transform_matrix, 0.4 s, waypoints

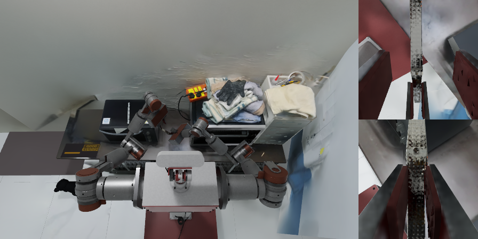R 423 59 344, 33 50 -80, 82 -57 -2, 10. L 472 122 393, -13 -19 -97, 82 -58 0, 41. Camera -156 -1 1618, 48 0 -88, 0 -100 -1
right matrix: 0.465 0.821 0.332 0.423 0.648 -0.571 0.504 0.059 0.603 -0.019 -0.797 0.344; gripper: 0.010
left matrix: 0.561 0.818 -0.128 0.472 0.795 -0.576 -0.190 0.122 -0.230 0.005 -0.973 0.393; gripper: 0.041

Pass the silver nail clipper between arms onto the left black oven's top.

right matrix: 0.458 0.825 0.331 0.424 0.650 -0.565 0.508 0.060 0.606 -0.018 -0.795 0.348; gripper: 0.000
left matrix: 0.562 0.817 -0.130 0.471 0.795 -0.577 -0.187 0.122 -0.228 0.002 -0.974 0.390; gripper: 0.035
